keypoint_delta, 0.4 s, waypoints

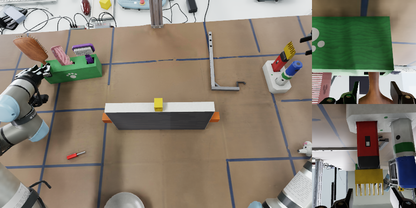R 529 641 510, -93 36 -4, 4 -2 -100, 58. L -533 697 499, -11 50 86, -99 1 -13, 49. Camera 813, -5 91 41, 100 6 0

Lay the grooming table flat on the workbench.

R373395474523560406550492418 L530459466545592432547534465
